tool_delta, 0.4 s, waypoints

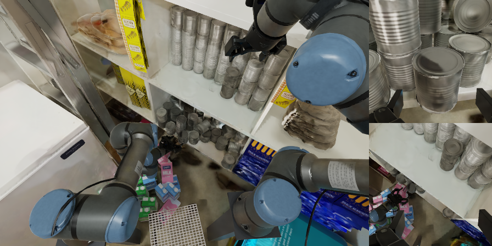R 198 344 486, 0 88 48, 100 -3 5, 88. L -4 1173 669, 63 38 68, 73 0 -68, 88. Camera 767, 3 82 57, 100 -4 0

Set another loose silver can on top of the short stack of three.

L500500557500500500500
